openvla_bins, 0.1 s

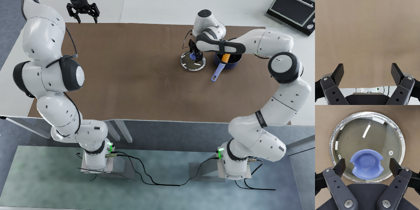R 244 -323 1283, 1 42 91, 36 85 -39, 87. L -370 -441 1015, 3 45 89, 100 3 -5, 88. Camera 1077, -1 -42 -91

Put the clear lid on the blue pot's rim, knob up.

129 128 129 128 128 128 243 128 128 128 128 128 128 255
